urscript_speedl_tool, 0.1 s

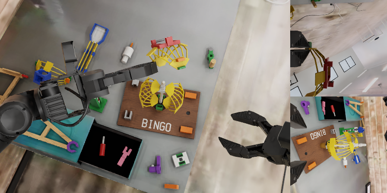R 230 832 199, -69 58 43, 53 0 85, 72. L 16 687 318, 93 14 34, 29 -84 -46, 4. Camera 1013, 0 94 33, 100 0 0

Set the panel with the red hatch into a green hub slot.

speedl(in_tool([0.143, -0.012, 0.020, 0.14, 0.25, -0.51]), a=5) # right
rq_move(85) # right
speedl(in_tool([0.000, 0.000, 0.000, 0.00, 0.00, 0.00]), a=5) # left
rq_move(255) # left
